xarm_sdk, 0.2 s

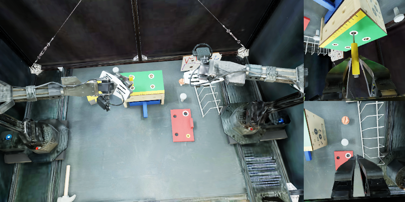R 135 -244 211, 31 -2 -95, -2 -100 1, 0. L 181 47 207, 49 -48 -73, 71 70 2, 16. Camera -287 -20 983, 42 -2 -91, -9 -100 -2
right.set_servo_cartesian([135.3, -244.4, 211.1, 179.4, -18.1, -1.2])
right.set_gripper_position(0)
left.set_servo_cartesian([180.7, 47.1, 207.2, 178.5, 43.3, 133.6])
left.set_gripper_position(230)

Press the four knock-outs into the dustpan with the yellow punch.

right.set_servo_cartesian([135.3, -244.4, 211.2, 179.5, -18.1, -1.2])
left.set_servo_cartesian([181.0, 48.6, 204.5, 178.0, 42.8, 133.2])
left.set_gripper_position(0)
